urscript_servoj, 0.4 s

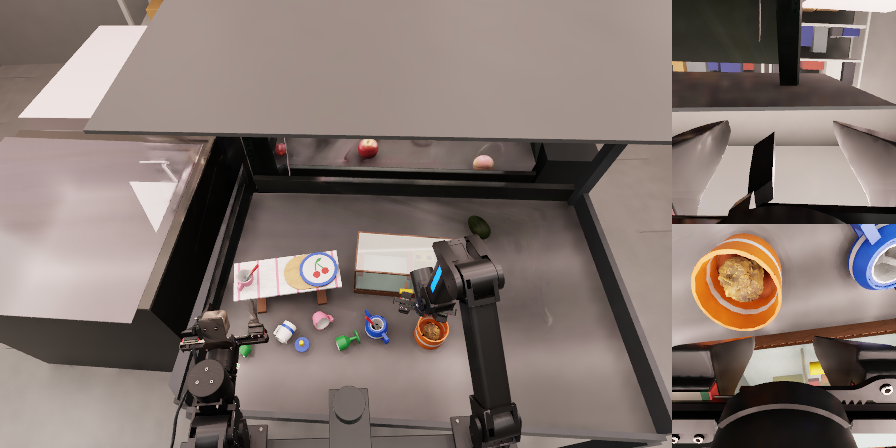R joints 9 141 54 15 6 25, 362 -211 118, 30 -7 -95, 28 96 2, 61. L joints 0 2 0 -2 -2 -1, 245 260 455, 99 5 -11, -5 100 -3, 84. Camera -84 30 1219, 57 0 -82, -3 -100 -2
servoj([0.1572, 2.4621, 0.9352, 0.2650, 0.1058, 0.4413]) # right
rq_move(71) # right
servoj([0.0084, 0.0329, -0.0009, -0.0394, -0.0267, -0.0255]) # left
rq_move(0) # left

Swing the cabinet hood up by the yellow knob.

servoj([0.2759, 2.4254, 0.8456, 0.5670, 0.2269, 0.3758]) # right
rq_move(66) # right
